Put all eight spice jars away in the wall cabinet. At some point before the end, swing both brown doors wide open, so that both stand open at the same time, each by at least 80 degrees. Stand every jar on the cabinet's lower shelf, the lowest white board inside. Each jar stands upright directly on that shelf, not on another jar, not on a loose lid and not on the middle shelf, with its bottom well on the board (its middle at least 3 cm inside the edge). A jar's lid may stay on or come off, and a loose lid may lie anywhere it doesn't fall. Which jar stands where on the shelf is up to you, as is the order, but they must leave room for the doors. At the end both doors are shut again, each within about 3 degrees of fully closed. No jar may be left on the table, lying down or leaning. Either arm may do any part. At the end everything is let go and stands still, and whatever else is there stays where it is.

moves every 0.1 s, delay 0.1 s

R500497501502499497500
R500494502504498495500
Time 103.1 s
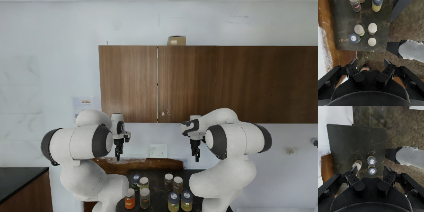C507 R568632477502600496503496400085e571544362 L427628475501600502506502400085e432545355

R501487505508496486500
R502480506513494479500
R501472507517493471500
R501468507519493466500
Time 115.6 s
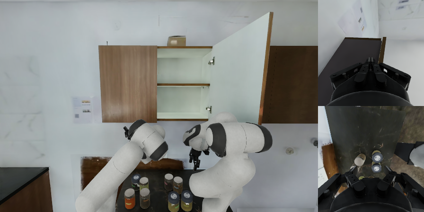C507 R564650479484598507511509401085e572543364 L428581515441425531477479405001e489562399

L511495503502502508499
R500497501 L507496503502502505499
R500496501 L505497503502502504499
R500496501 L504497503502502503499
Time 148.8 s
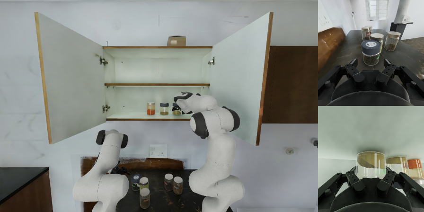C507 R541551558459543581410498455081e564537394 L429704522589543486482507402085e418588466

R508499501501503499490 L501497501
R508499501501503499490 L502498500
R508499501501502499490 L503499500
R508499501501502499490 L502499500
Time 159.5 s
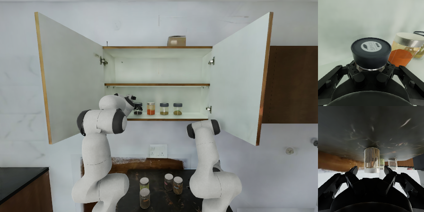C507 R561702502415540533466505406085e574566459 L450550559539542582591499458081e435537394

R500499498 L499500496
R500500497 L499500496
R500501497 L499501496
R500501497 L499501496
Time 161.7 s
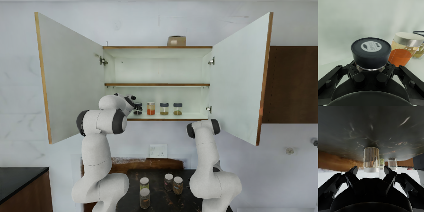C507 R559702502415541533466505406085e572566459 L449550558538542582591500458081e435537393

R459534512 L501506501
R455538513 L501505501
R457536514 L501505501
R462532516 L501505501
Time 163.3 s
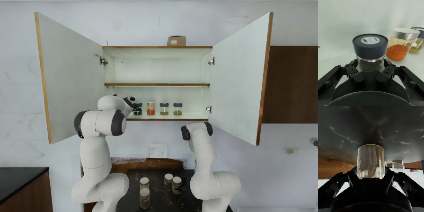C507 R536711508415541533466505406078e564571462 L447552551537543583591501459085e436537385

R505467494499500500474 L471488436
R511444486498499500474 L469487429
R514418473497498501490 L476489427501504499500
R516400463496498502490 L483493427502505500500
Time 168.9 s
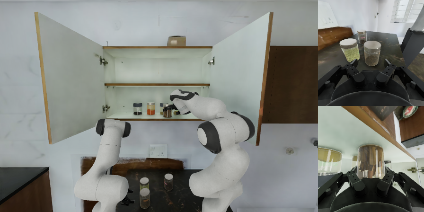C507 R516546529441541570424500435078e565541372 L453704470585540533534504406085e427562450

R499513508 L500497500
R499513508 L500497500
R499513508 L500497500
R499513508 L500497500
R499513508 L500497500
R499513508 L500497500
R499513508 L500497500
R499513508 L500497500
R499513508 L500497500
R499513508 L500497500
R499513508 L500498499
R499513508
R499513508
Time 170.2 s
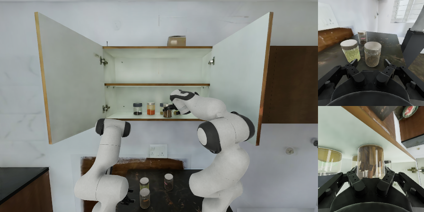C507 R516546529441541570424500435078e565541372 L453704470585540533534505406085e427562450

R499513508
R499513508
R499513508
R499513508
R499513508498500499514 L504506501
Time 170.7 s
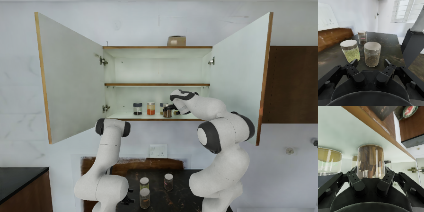C507 R516546529441541570424500435078e565541372 L453703470585540533535505406085e427561450

R499513508498500499507 L508511502
R499510508498500499507 L520520506
R500507508 L532530508
R501498506 L542536509
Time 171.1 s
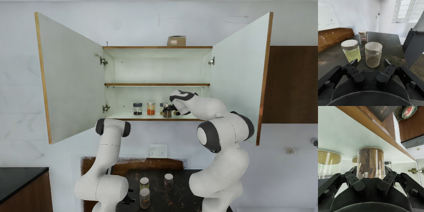C507 R515550530441543569424499435085e565540373 L456704472584540536537505407085e428563451

R502489503 L547540510499503500500
R502486501 L546539510499504500500
R502486500 L543535511499504501500
R504489495 L536530509499504501500
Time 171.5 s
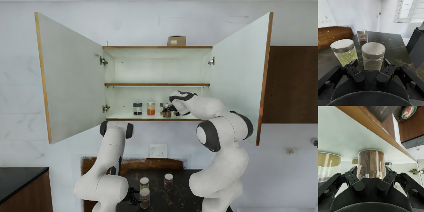C507 R515549530441543569424499435085e565540374 L468710476585539536537504407085e433566454

R505490490 L531524509500503501500
R510490483 L524519507
R515490477 L520517505
R523489468 L515516503
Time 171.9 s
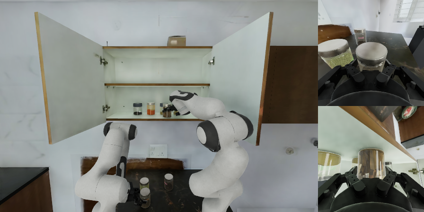C507 R516548530441542569424499436085e565541372 L475713478585539535536505407085e436569456

R529490460 L511515501
R531492452500499499500 L509515500
R531493448501497498500 L508515500
R523500442503494498500 L508514500499502501466
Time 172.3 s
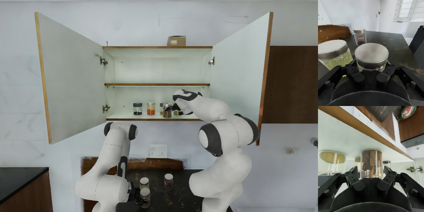C507 R523546521440541569424499435085e567544363 L476713479585539535536505407085e437569456

R515505437505490497500 L508513500499502501466
R503515430507485497500 L507503499499502500467
R493522425508481498500 L505490499499502501473e509489490
R487530427509479500500 L506467497498504501473e506467471
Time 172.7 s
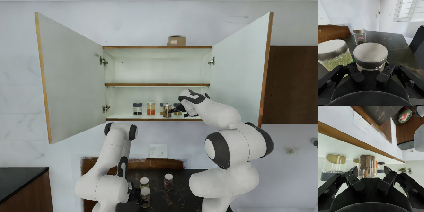C507 R524550506434539564433505426085e571550352 L477713479585540534535505407078e438567454

R486536431508478501500 L507444495498506501473
R488542443507480501500 L507416493496509500490
R490545454505482502500 L507393489496511499490
R492551469503485502500 L505380491496511499490
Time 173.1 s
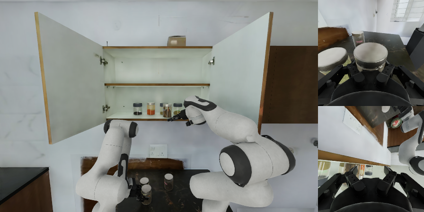C507 R521562494424537554445509417085e578555345 L479701479587542527528503404078e438557443

R493556480501486502500 L504376492497509499490
R495561492499488501500 L503378496498507499490
R497564501498489501500 L502384498499505500490
R499565511496490501500 L501389501499503500490
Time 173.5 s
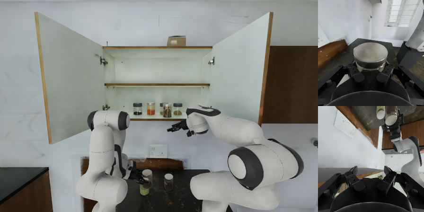C507 R520581490419537546454509412085e583555346 L480667483589542519521500402078e431540411

R500566519495491501500 L500394503
R502567524495493501500 L499398502499500500490
R503567526495493500500 L498400501
R505567526495494500500 L497401500499498502490
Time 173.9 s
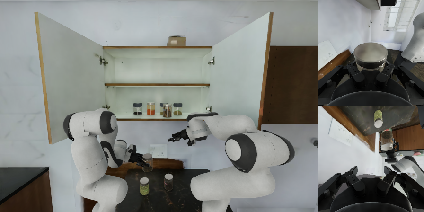C507 R521606496418541539459504409085e584547360 L481633488590540519521500402078e424538380

R506566525495494501500 L495401500499497502490
R508564523496494502500 L494401497500496503490
R510563523497494502500 L493402494499495503490
R513563522498495502500 L493403490499494502490
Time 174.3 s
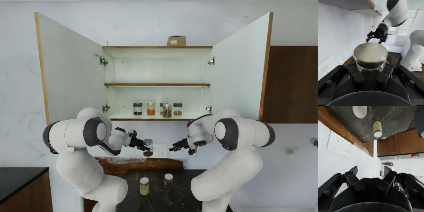C507 R525625500417544534462500408085e582541376 L482606490589540523525501403078e421542363

R515564521499495502500 L493404488498494502490
R517564520500495502500 L493406487498492503490
R518565519500496502500 L492407488498491503490
R520565519501497502500 L491408492498489504490
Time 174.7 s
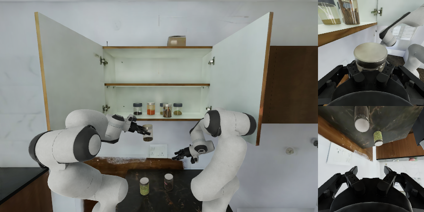C507 R530646503416545531464498407085e578538397 L482576489587538531533501406078e423548351

R522566519502497502500 L489409495497487504490
R523566518504497503500 L485420505497485504490
R525567519505498503500 L482431514496483504490e518498501
R525568519505499503500 L477451531496480504490e519492511
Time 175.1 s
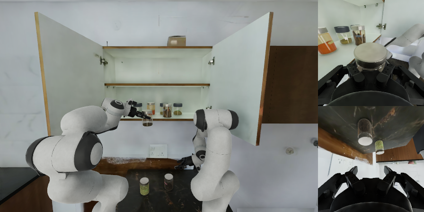C507 R537666505416545530466499406085e572541420 L480548490582538542546501411078e427550347

R523568519505499502500 L473466547496477504490
R517563519505499502500 L474485568496475504490
R512557519505499502500 L476499583496474504490
R505547518505499503500 L486509584496478504490
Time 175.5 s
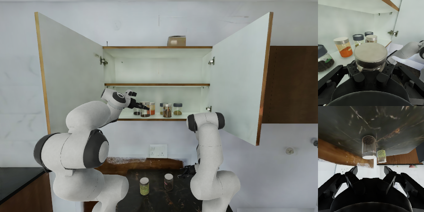C507 R543687507417545532465502406085e568551441 L474538503570538560565500424078e432547352

R499539517505499503500 L495512579496483504490
R495529516504499504500 L502512564496489503490
R494523516504499504500 L505509551497492502490
R494514515504499504500 L504508537497495502490
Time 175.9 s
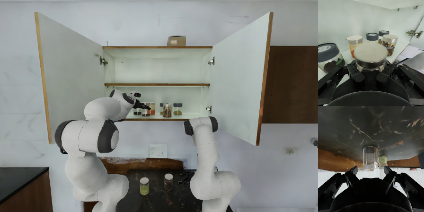C507 R543700508416545532466503406085e566560453 L476543523561540568574500433078e435541365

R496508514504500504500 L503507527498496501490
R497501513504500504500 L499507518499497501490
R499496512504500504500 L497508513499497501490
R499493511504500504500 L496507508
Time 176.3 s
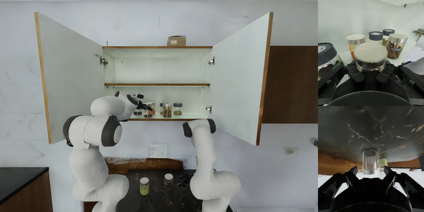C507 R542704509416545531467503406085e566564457 L478546529560541569576500434078e436539371

R499491511504500504500 L496506506
R499492510504500504500 L495507504
R499492510504500504500 L495508504
R500494509503501503500 L495508504
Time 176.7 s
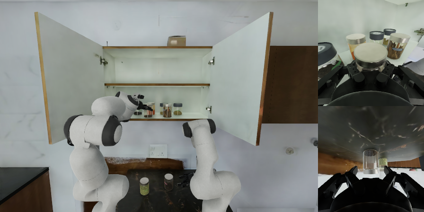C507 R542702511415542532466504406085e566564457 L478546530559541569576500435078e436539372

R501497506 L495509504
R500499502 L495509504
L495509503
L495509503
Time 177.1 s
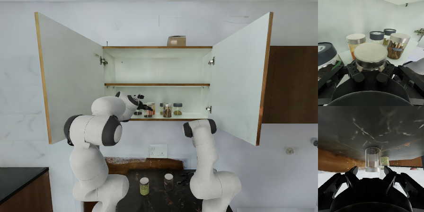C507 R542701512415541533466505406085e567564457 L478546530559541569576500435078e436539372

L495509503
L495509503
L496509503
L496509502
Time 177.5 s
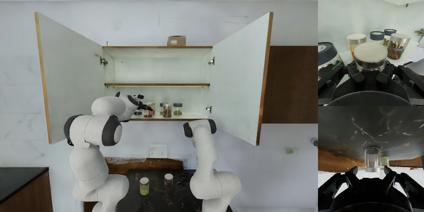C507 R542702512415541533466505406085e567565457 L478546530559541570576500435078e436539372

L496509502
R495505500 L496509502499499501514
R490509501 L496509502499499501507
R478519503 L496507502499500501507
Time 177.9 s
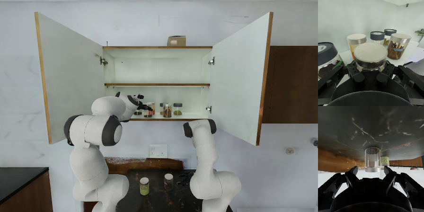C507 R541702512415540534465505407085e566566458 L478547530559541570577499436083e436539372

R468527505 L497505502499500501505
R459532508 L498495501
R455534510499498498500 L499486500
R457530512499498497500 L499484498
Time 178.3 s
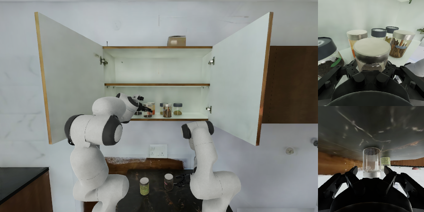C507 R529709514414538535464505407085e562570461 L477549531558542569577498436085e436539372

R461524514499498497500 L499484498
R469516514499498497500 L498485493
R476511513499499497500 L497486488
R483507511499500497500 L492486482
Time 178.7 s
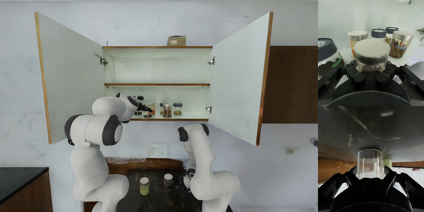C507 R519713517414539533466505406085e557575464 L477549531558542569577499436085e436539372

R488505508499500497500 L488486476
R493504506498500497500 L481485467
R496504504498500498500 L475486460
R499504503498501498500 L471488452
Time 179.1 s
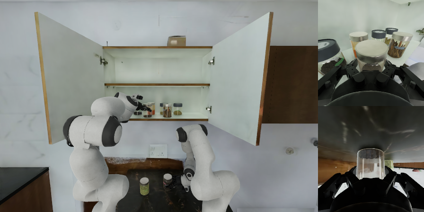C507 R516714519414539533466506406085e556575464 L473546527558541570577499437085e436541367

R500504502498501498500 L470490448501503502500
R500503502498500498466 L477497441502506503500
R499501502498500498466 L484503437504509504500
R499491501498500498468 L494513431506513504500
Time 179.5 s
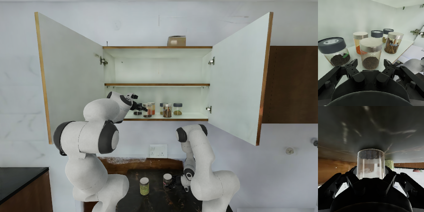C507 R516714519414539534466506406078e556575464 L466546515561540568575500433085e435545357

R500479499498500498473 L502521425508517504500
R500456496497499498473 L509530425509520502500
R500432493497499499473 L513536427509521500500
R501407486496498500490 L513541439507519499500
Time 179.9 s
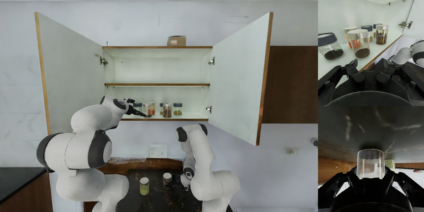C507 R515710521415540534465506406078e556570460 L467554500568539561564507424085e432550346

R503390477495496500490 L513544449506518498500
R504382470495496499490 L511550464503516498500
R504380464496496499490 L509554475502515498500
R504383460496497499490 L506559488500513498500
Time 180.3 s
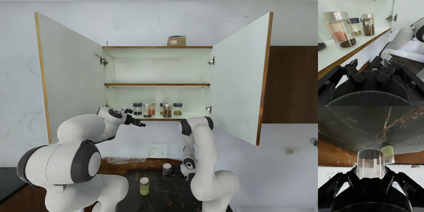C507 R515681520414541530468503405078e561553442 L470572491576538552553509416085e426555340

R503387457497498500490 L505561496498511498500
R504391455 L503562505497510498500
R505394455 L502563513496509498500
R507396454498500500490 L500563518496508499500
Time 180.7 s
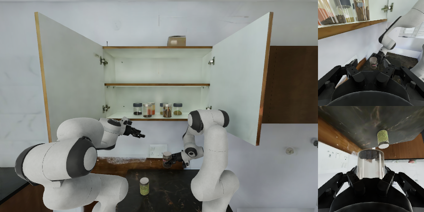C507 R515646512413542528470500405078e571539410 L469595491580540545546506412085e422550347

R509397454499501499490 L498564521495508499500
R511399453499503499490 L496565521496507499500
R514401453500504499490 L495565521496507499500
R518403454500506499490 L493565518497507498500
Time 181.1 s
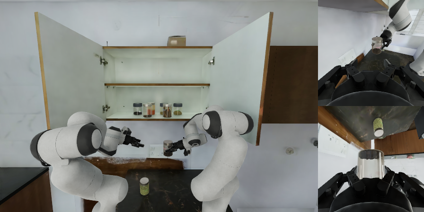C507 R515619505414541529468499405078e578539384 L466614495581542540543503410085e421544361

R521406455500508498490 L492564516497507498500
R523409458500510498490e500544401 L489562514498507498500
R523411459500511498490 L487561514499507498500
R524412463500512498490 L485561513500506498500
